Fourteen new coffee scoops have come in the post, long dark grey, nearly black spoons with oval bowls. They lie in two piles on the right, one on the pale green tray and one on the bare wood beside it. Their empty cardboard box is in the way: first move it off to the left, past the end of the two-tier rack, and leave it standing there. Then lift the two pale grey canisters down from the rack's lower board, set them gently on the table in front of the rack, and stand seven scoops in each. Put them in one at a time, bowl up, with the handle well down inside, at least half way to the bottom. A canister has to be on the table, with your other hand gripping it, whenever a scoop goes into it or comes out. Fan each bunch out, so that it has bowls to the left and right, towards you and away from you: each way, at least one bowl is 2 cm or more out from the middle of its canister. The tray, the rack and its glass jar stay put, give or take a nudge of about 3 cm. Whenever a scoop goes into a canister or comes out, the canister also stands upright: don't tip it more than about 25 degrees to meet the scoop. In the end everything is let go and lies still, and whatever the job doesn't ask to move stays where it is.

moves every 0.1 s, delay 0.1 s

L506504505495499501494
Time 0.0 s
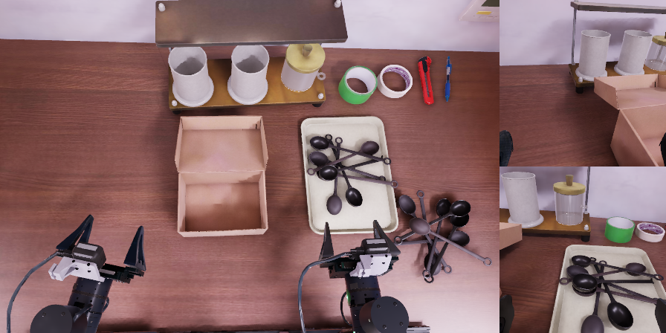C574 R553676274496518598600492505094 L442669275522512597598493479094

L511509509489498501494
L515511514484495503488
L512503518484490503491
L510499521484487503487
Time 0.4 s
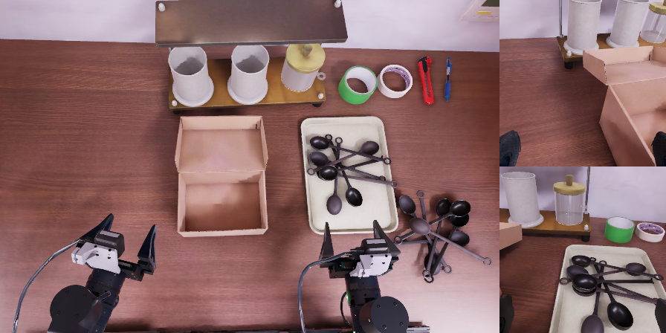C574 R553676274496518598600492505094 L449677277525530592597493476082

L508500523484485503491
L510500524484486502487
L513500523484487501491
L515501523484488500488
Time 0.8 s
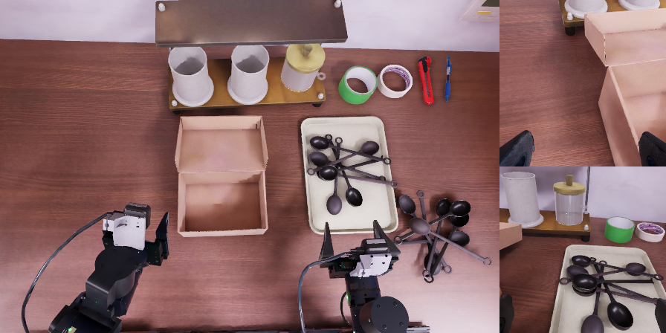C574 R553676274496518598600492505094 L456683284513558581599498486063

L517501522485489500491
L513495518492491498495
L513494516494492498491
L513495514494493498491
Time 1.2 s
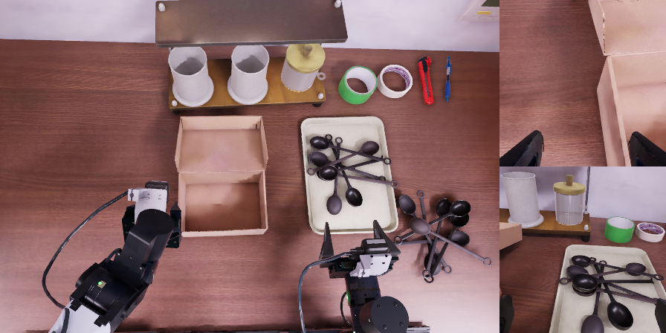C574 R553676274496518598600492505094 L460688288505571570600500493053

L514497515493494499500
L512496514495495498500
L509493511498496498500
L509493509499496498494
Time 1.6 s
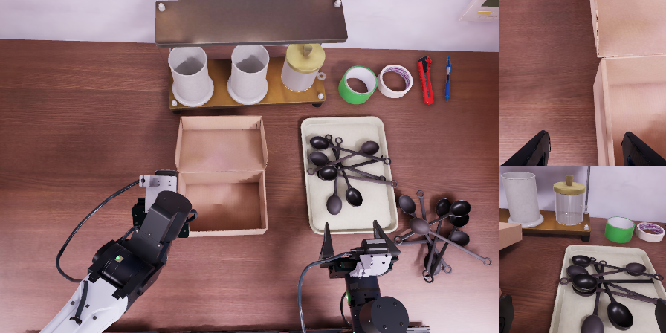C574 R553676274496518598600492505094 L462690291501578562600501498046

L510494509498497498494
L510496510497497499500
L510496510497497499500
L511496509497498499500
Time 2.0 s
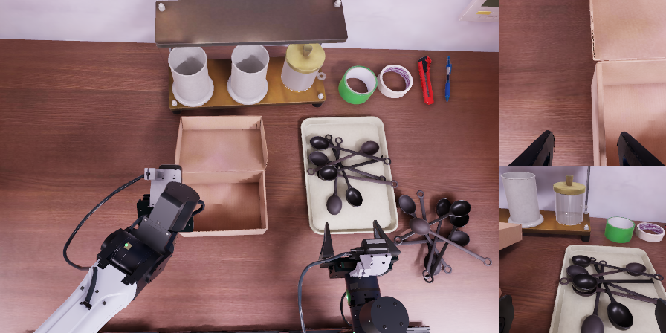C574 R553676274496518598600492505094 L464691293498582557600502501041

L510495508
L509494507
L507493505502499497500
L507493504502499497500
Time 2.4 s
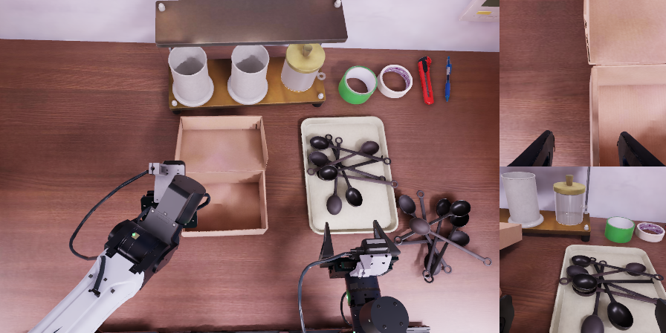C574 R553676274496518598600492505094 L465691294497583555600503502041

L507493504
L507493504
L505494504
L503497502
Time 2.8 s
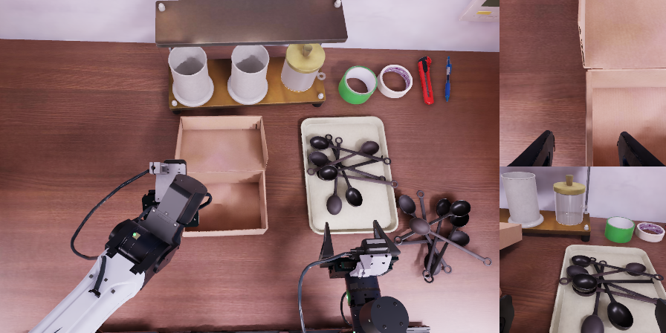C574 R553676274496518598600492505094 L466690295498583556600501502041

L502499501
hold
hold
hold
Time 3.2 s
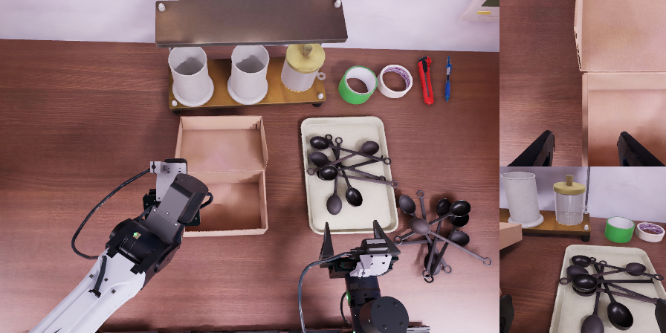C574 R553676274496518598600492505094 L467690295498583556600500503041

hold
L500509501
L500517501
L498523499
L495525493496500503500
L493525492496500503500
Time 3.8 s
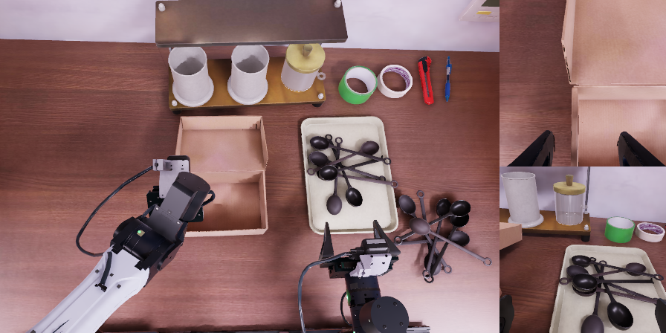C574 R553676274496518598600492505094 L468692297500581558600498503041

L494522493497500502500
L493522492497500502500
L493521492497500503500
L493520492497500502500
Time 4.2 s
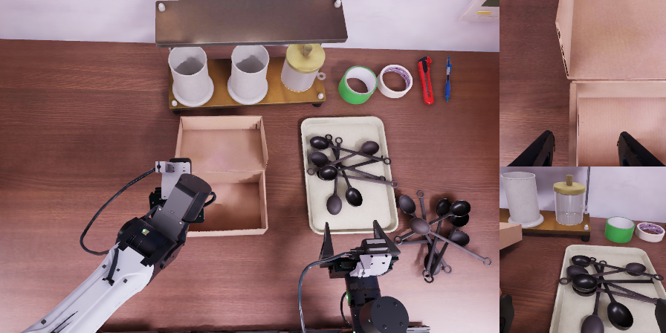C574 R553676274496518598600492505094 L468696297500581558600498503041

L493520492497500502500
L493520492497500503500
L492518492497500503500
L492515492497500503500
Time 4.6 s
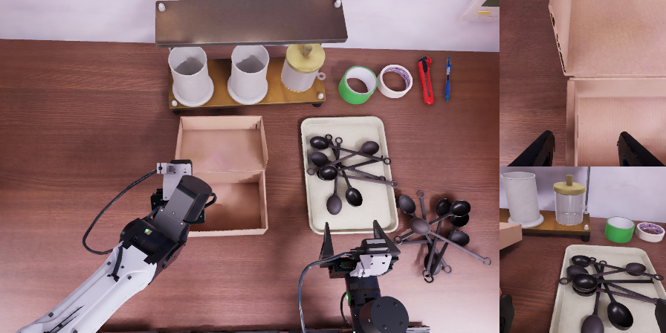C574 R553676274496518598600492505094 L468698298500581558600498503041

L492512492497500502500
L493511493497500502500
L493511493497500502500
L492511493497500502500
L493509494
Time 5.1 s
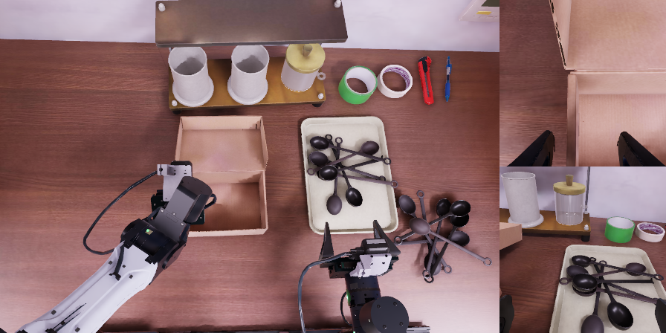C574 R553676274496518598600492505094 L468700297499582557600499502041

L496505496
L498502499
hold
hold
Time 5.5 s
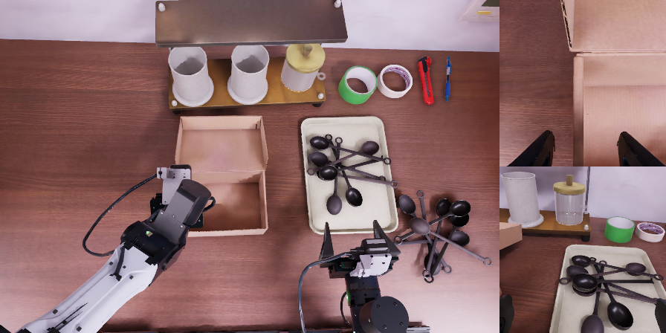C574 R553676274496518598600492505094 L467702295499583556600500502041

hold
L499500500500500501460
L499500500500500500460
L499500500501499500485
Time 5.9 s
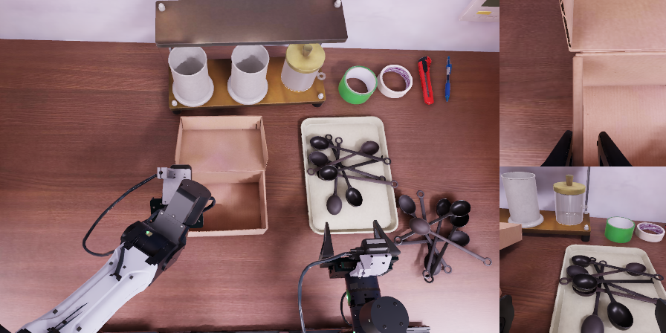C574 R553676274496518598600492505094 L467702295499583556600500502010

hold
hold
hold
L499496500
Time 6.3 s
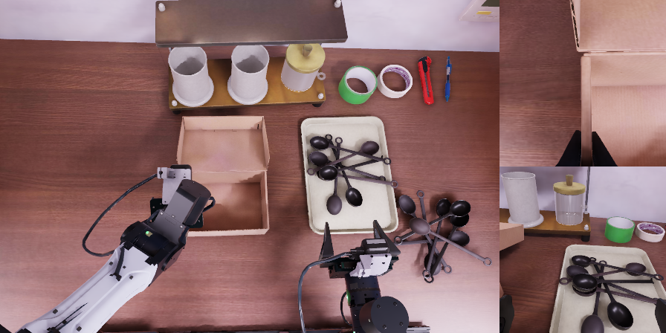C574 R553676274496518598600492505094 L467702295499583556600501501004

L499492500
L499483500
L500475500
L502475503
L504478508504500499497
L505479510505501498497
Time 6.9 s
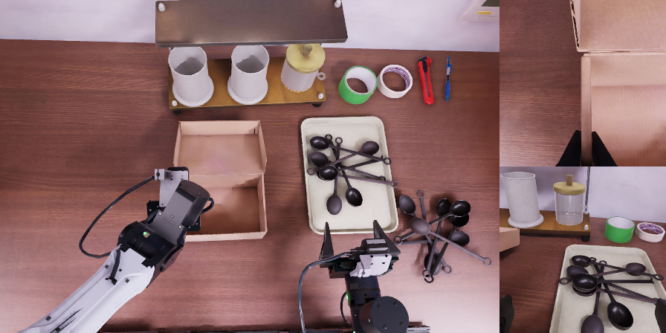C574 R553676274496518598600492505094 L466701293497585552600502502004

L505479510505501498497
L505480510505501498497
L506479510505500498497
L505482509505500498497
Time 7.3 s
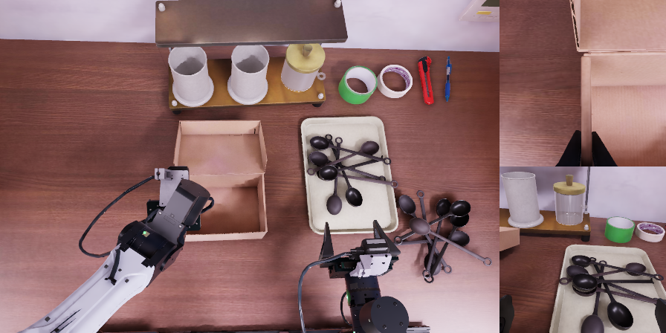C574 R553676274496518598600492505094 L466700293497585553600502502004

L504487507504500498497
L501494503
L501498501
L500499501
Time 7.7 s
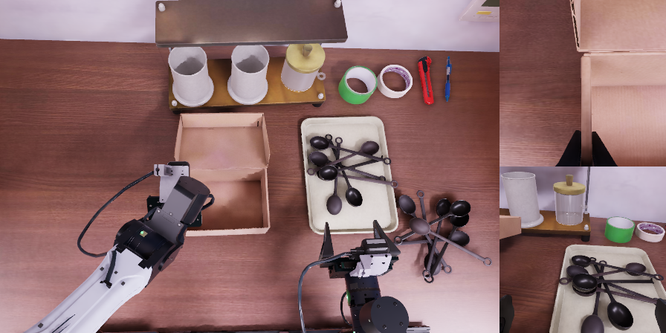C574 R553676274496518598600492505094 L467696295498583556600501502004

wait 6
L486499500
L472499500
L460502498
L457511491496502501497
L459517487494504502497
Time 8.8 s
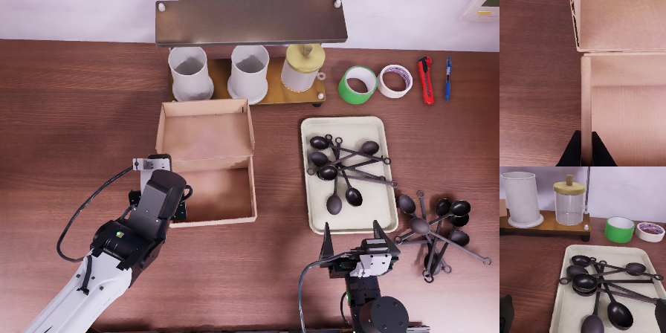C574 R553676274496518598600492505094 L455691299496580560600499507004

L461517487494506501497
L462516488495506500497
L463516488495507500497
L465516487494507499497
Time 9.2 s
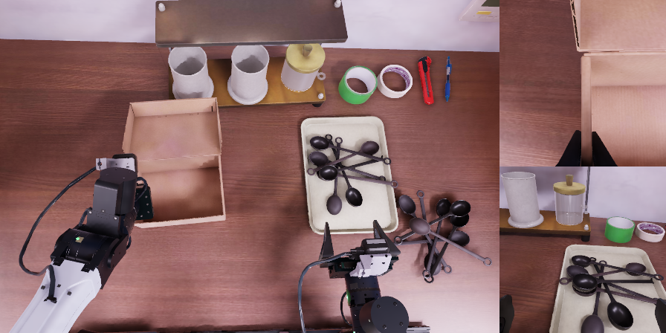C574 R553676274496518598600492505094 L440691298494580560600501509004

L467516488494508499497
L469516488495508498497
L470517488495508498497
L470516489495508497497
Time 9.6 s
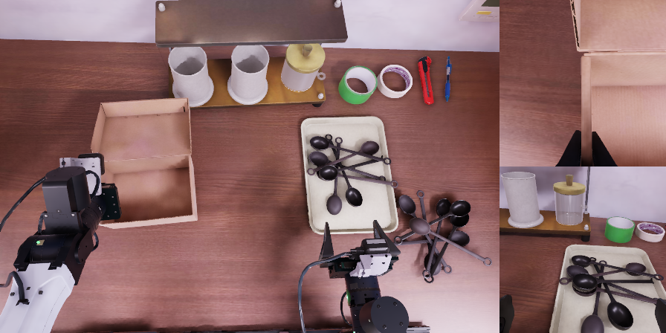C574 R553676274496518598600492505094 L423691298492581559600503509004

L471516491496508497497
L471515493496508496497
L471513496496508496497
L470509499498508496497
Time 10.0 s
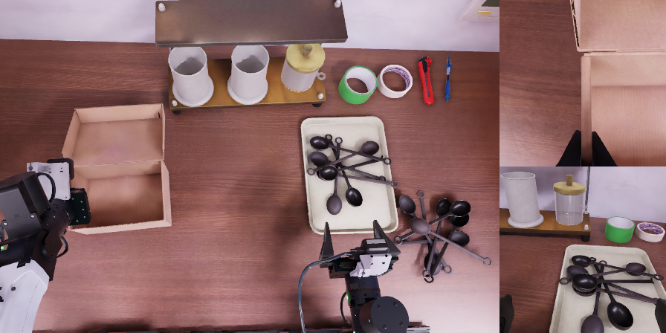C574 R553676274496518598600492505094 L408693296491582557599504509004

L470508500499508495497
L471509499498508495497
L472509500498508495497
L472509500499508495497
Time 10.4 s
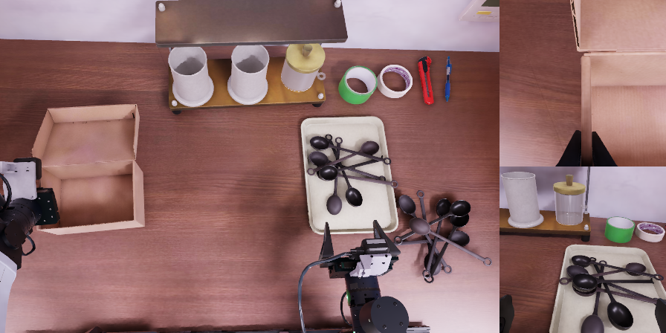C574 R553676274496518598600492505094 L393693296491582556600505508004

L470509500500507494497
L470510500500507494497
L471510501500507494497
L471509502500507494497
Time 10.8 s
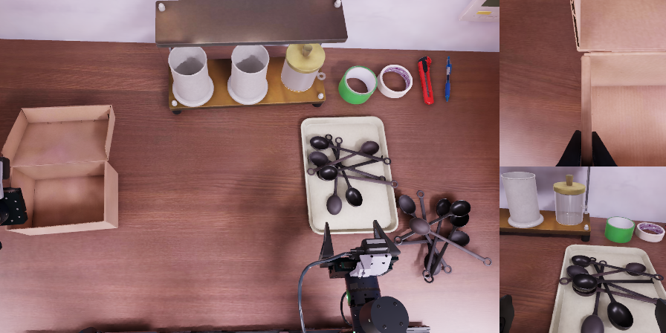C574 R553676274496518598600492505094 L380693296491583556600505508004

L472509502501506494497
L484510502501506494497
L490513501501506493497
L493516502501506493497
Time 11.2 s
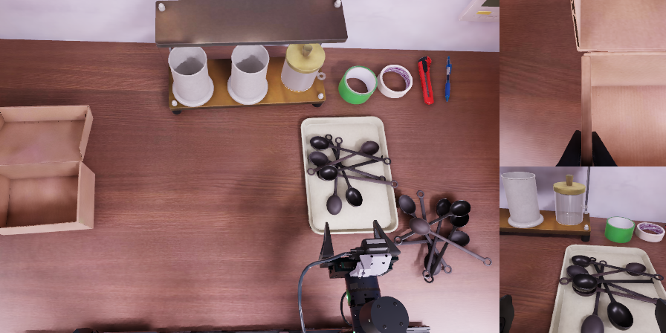C574 R553676274496518598600492505094 L368693296491583555600506506004

L490517502501504493497
L493517501501504493497
L497515501501504492497
L503517501501503492497
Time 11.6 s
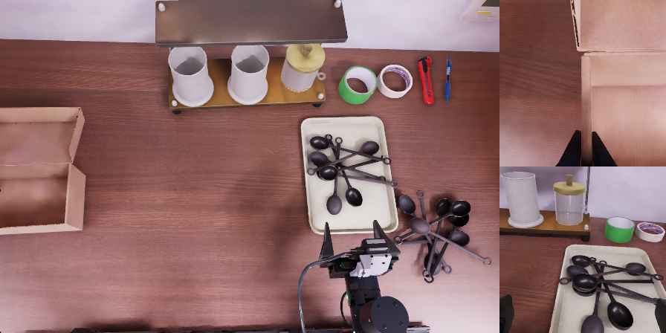C574 R553676274496518598600492505094 L362694296492583555600507505004

L507519502501503492497
L510521502501503492497
L510523502502503493497
L511524501501503492497
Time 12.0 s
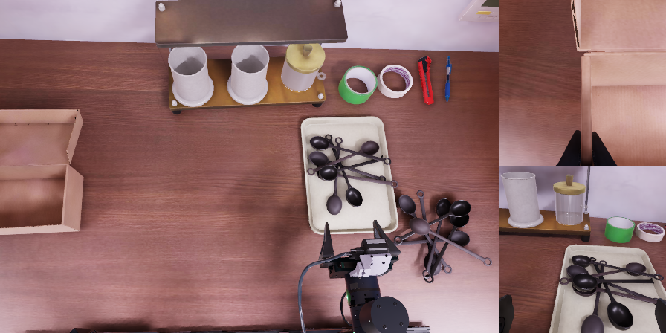C574 R553676274496518598600492505094 L360695296492583556600507504004

L514526499500502491497
L516526497499502490497
L516524497500502490497
L516524496499502490497
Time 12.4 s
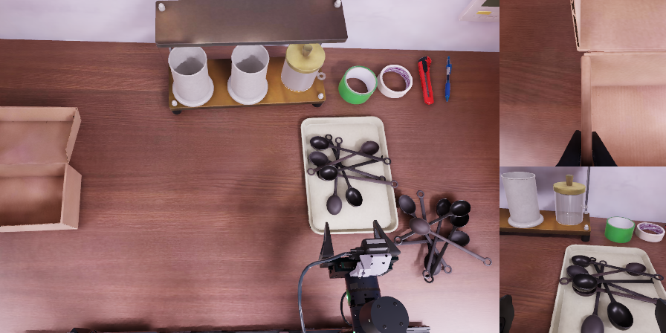C574 R553676274496518598600492505094 L359696297491582557600509504004

L516524496499502490497
L517524496499502490497
L514519497500502491497
L508509499501501495497
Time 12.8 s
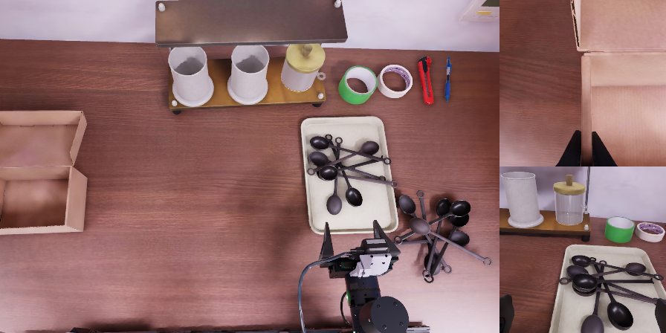C574 R553676274496518598600492505094 L362701296497583556600502503004

L504503500
L502501500
L502501500
L502501500
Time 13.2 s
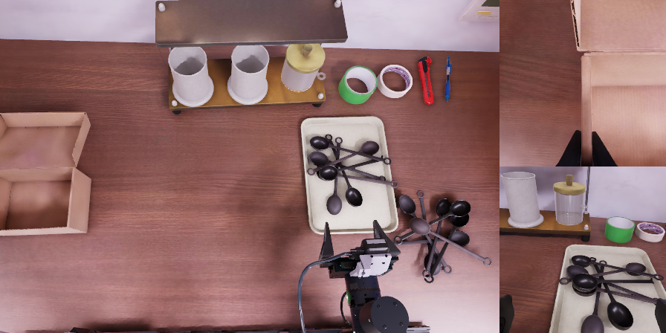C574 R553676274496519598600492505094 L363702296498582557600500502004

L502501500
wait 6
L501501500499500499537
L501501500499500499537
L499500500499500500522
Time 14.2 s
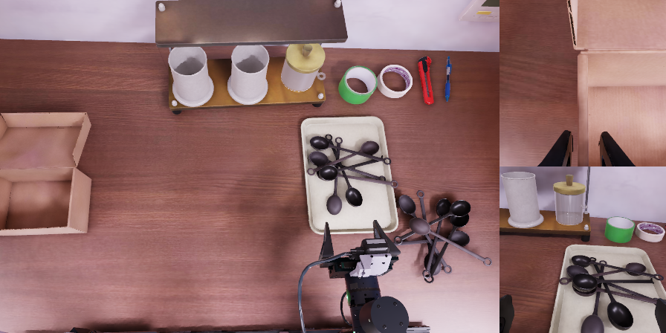C574 R553676274496519598600492505094 L363702296499582557600499502028

L498500499
L497500499
L497499500
L497484500
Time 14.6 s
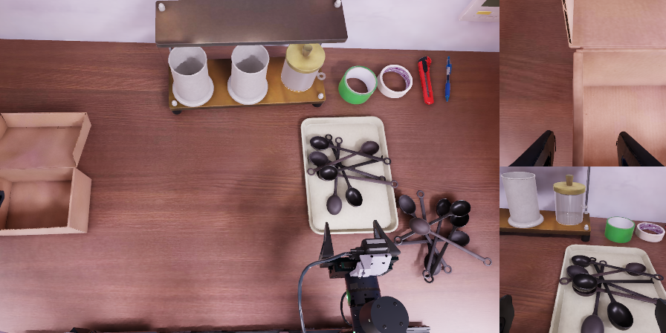C574 R553676274496519598600492505094 L364702296500582557600498502040

L496469500
R496500506 L496453505502500504500
R493501512500499500500 L497441510506500507500
R492507515497499500500 L500436511507500508500
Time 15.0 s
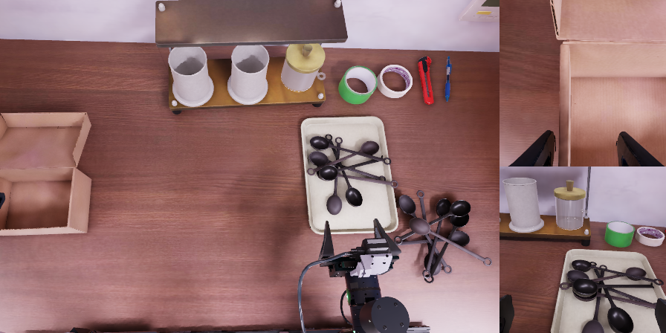C574 R552673276495515599600492506094 L366696294504584553600493502040

R491513518495499500500 L513448517509501507512
R489514520495499500500 L526462522510502506512
R488516520495499500500 L536474522510502504506
R493516513495500500500 L530485513507500501500
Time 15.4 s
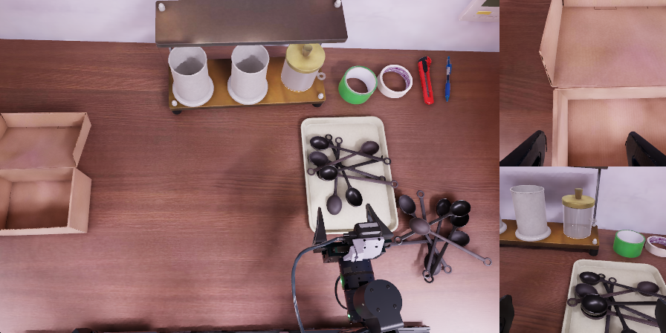C574 R548673283492515599599492509094 L371685299501580560600499500051

R492513514496500500500 L530489511507500500510
R490507519497499501500 L532489513508500501510
R486510523496498501500 L541489517509501501500
R490503518 L530488512507500501500
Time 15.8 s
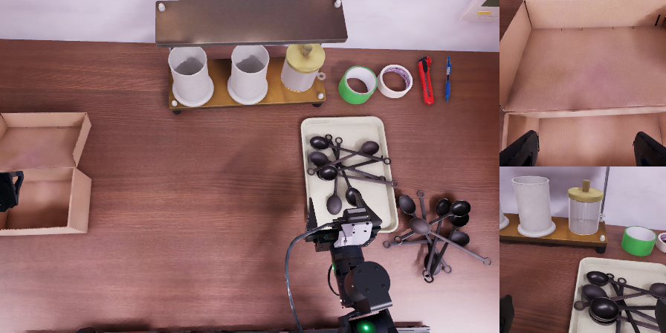C574 R545678289490520597599492512094 L384684305503575566600499497061

R487496520 L529489510506499500509
R485494523501498502500 L530490512507499501509
R483493528501498502500 L538490515509500501505
R489498520 L528490510506499501500
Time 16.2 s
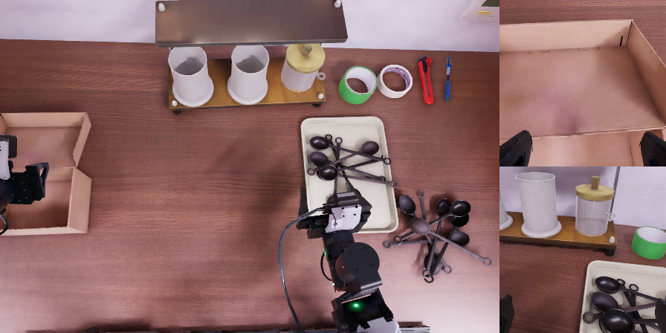C574 R541680296488522597599493514094 L395683309505570571600499494070

R487497520501498502500 L527491509506498500510
R485494523502498503500 L529490512507498501510
R481497527500497502500 L537491515508499501505
R485497520500497502500 L526491510506498501500
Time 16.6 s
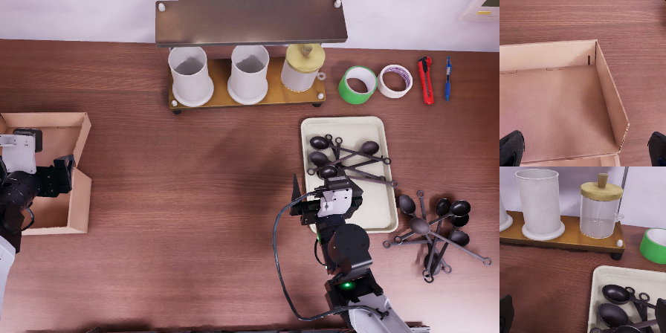C574 R538680302486522597599493515094 L404682313507566575600499492079

R485496521501497502500 L524493509507497501508
R483496523501497503500 L527492511509497501508
R480498527500496503500 L536492514509499501500
R484498520501496502500 L524493509506498500500
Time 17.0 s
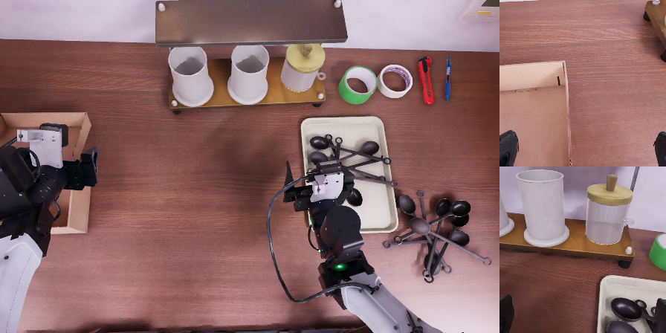C574 R535680309485523596598493517094 L416681317508560579600499490087

R483497520501496502500 L522495510507497500506
R482498523500496502500 L525498513510498500506
R479498527500496502500 L535503515510500499500
R483499519500496502500 L524509508505499499500
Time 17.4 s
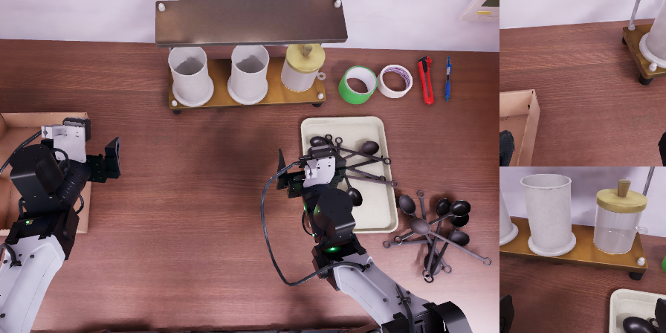C574 R530680318481522596598494520094 L428679323511549587599500487092

R483501519500496502500 L522514509505498499500
R482502522500496502500 L523512514509499499500
R478501527500496502500 L531517516510500498500
R482500519500496502500 L522518508505499499500
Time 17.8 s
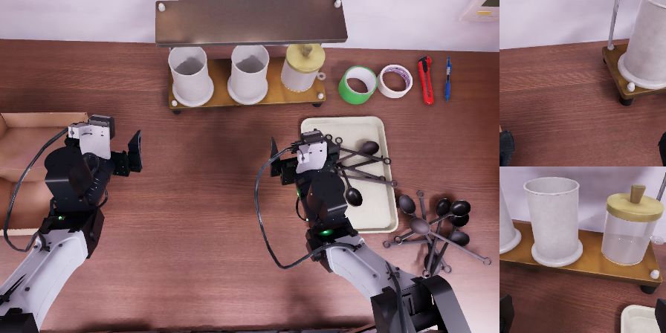C574 R526681325479523595597495523094 L438681328515538591599500484092

R482500519500496502500 L521518508505499499500
R482503522499496502500 L523513513510500499500
R479505526498496502500 L530517516511501498500
R483504519498496502500 L522519509505500499500
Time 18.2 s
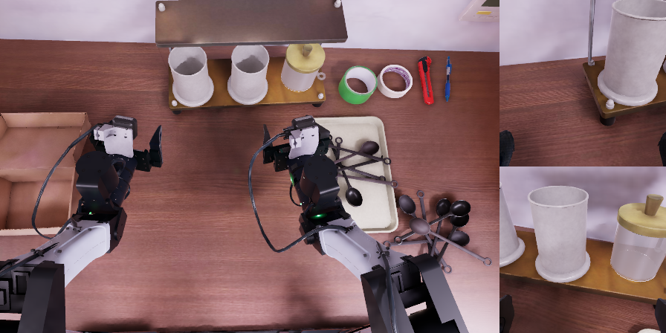C574 R523681331476522595597495525094 L446685332518528594598500481092

R483503517499496502500 L520517510505500499500
R484503516499497502500 L520507514510500498500
R484505517499497502500 L522508515510500498500
R485505514499497501500 L520506515508500499500
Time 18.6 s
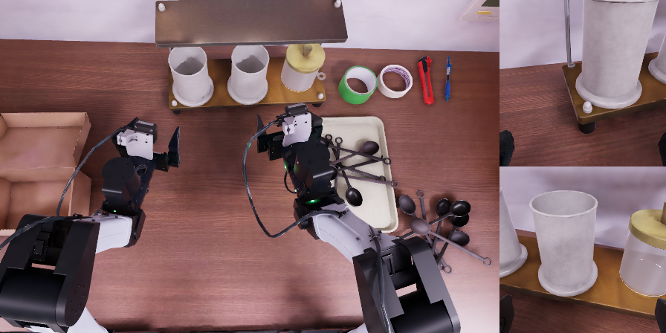C574 R519681337474522594596496528094 L454692334522520595597500477092

R487504512499497501500 L515500514508499499500
R487504510499497501500 L512496513508499499500
R488504510499497501500 L510496511507499499500
R489505509498498501500 L509496510506499499500
